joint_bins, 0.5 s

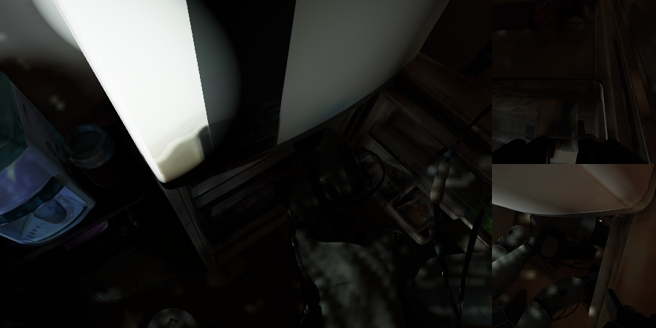R joints 58 -28 -81 -67 12 40 -38, 276 -456 499, -14 64 -75, 42 -65 -63, 89. L joints 51 -49 -98 -113 -95 124 -107, 319 -393 121, 3 -63 -78, 98 16 -9, 27. Camera 16 62 906, 46 -16 -87, -33 -95 0

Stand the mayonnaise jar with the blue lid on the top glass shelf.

128 128 128 128 128 128 128 255 128 130 127 128 129 130 127 1
